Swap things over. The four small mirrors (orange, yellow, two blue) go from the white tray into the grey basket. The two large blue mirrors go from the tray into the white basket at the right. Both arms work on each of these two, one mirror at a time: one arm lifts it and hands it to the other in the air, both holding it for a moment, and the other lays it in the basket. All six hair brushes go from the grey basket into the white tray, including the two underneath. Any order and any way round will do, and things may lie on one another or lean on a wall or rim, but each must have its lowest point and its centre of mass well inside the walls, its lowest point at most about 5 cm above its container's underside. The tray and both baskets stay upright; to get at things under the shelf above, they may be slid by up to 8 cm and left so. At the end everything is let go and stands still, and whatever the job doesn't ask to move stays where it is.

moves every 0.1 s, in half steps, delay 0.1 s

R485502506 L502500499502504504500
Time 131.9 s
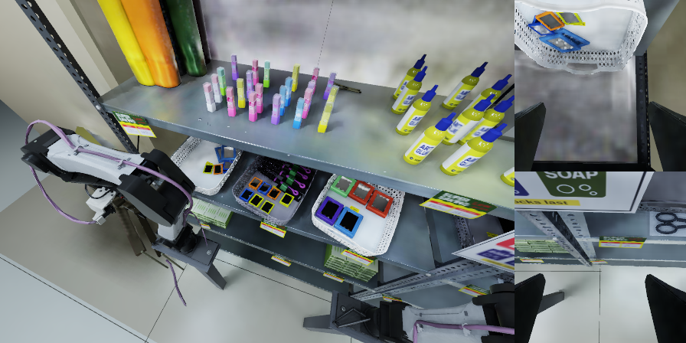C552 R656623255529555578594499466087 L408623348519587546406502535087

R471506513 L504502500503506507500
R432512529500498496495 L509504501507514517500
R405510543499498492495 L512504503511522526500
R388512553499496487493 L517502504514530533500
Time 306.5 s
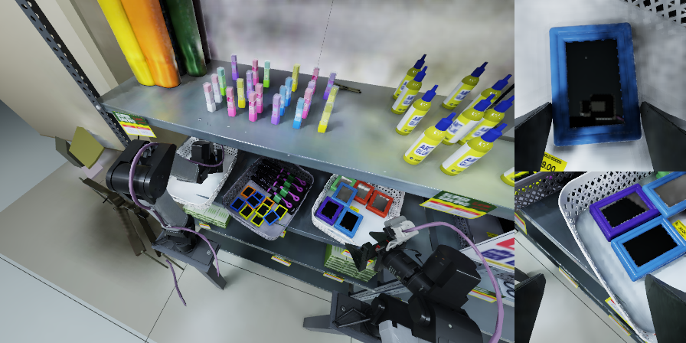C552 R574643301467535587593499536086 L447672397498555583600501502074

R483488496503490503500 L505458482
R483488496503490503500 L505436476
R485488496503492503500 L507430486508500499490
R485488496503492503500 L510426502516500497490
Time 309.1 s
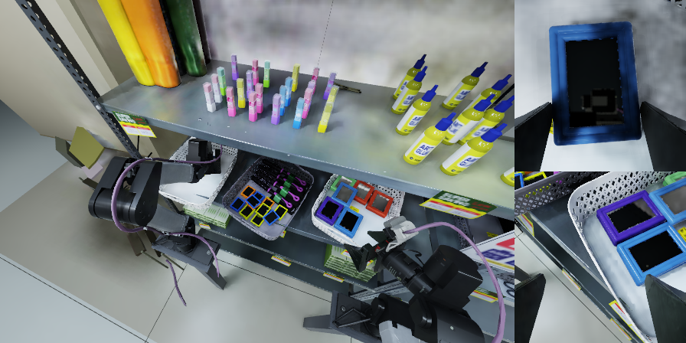C552 R572641301463534587592499540086 L446667390498560580600502502074

L507462517514500498490
L507462517514500498490
L507462517514500498490
L507462517513500499490
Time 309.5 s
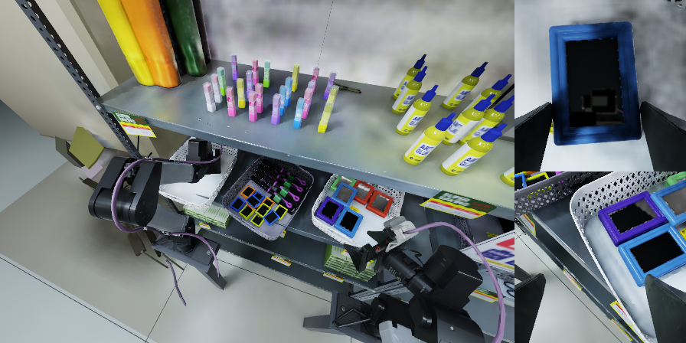C552 R572641301462534586592499540086 L446667390498560580600502502074

L507462517513500499490
R492498508501496497500 L506474513508506499490
R486496513502490495500 L505486507502510499490
R466494528503480488500 L515468515504526500490
R455496541502476484500 L520448526511538500490
R437500551502474480500 L531426537517548499490
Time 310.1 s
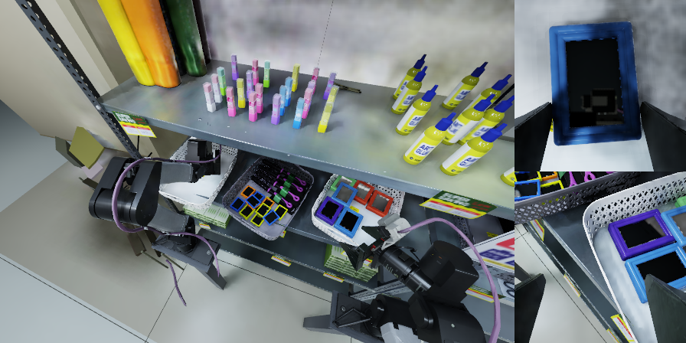C552 R566638303453531583586494551086 L447667390503563578600501496074

R431504558502478475500 L540416537521556498490
R419506561505480472500 L548414530523558497490
R414508563508482468500 L552414525523560497490
R407510562512484467500 L556416519525560498490
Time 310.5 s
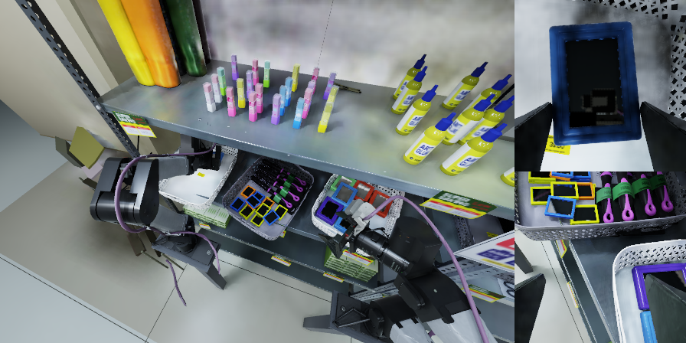C552 R549636311437533570570484570086 L451661393523561576596498473074

R402510562515486465500 L557418517525560498490
R397512560518486466500 L559422510525560498490
R395512558521488469500 L560426507526560500490
R397516553520488472500 L561434500526560500490
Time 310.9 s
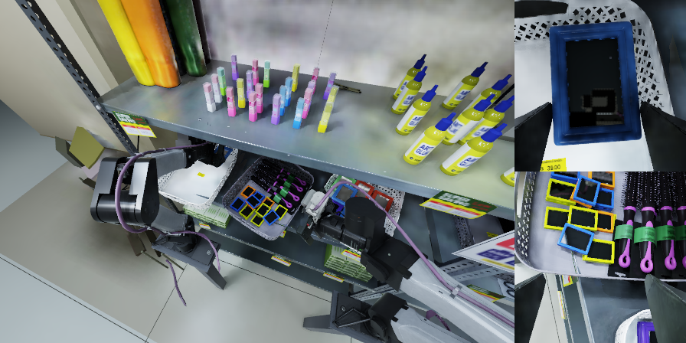C552 R528638319432539562555471579086 L458654394544556570585498448074

R397512549523488473500 L560442494526560500490
R423512538518492477500 L563452484524560500490
R445510530515496480500 L567456478525560502490
R476506521512502488500 L570458470526560504490
